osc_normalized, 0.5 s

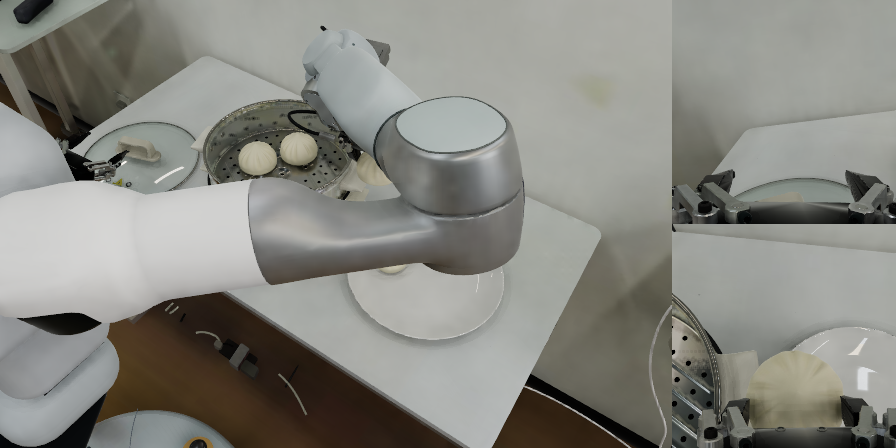R 548 -209 262, 42 1 -91, 10 -99 4, 68. L 366 347 160, 94 27 -22, 22 -95 -23, 90. Camera -96 -581 966, 53 38 -76, 58 -81 0

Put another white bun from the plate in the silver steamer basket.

[-0.031, 0.348, 0.042, 0.031, 0.002, 0.051, -0.26, 0.000, 0.000, 0.000, 0.000, 0.000, 0.000, -1.00]
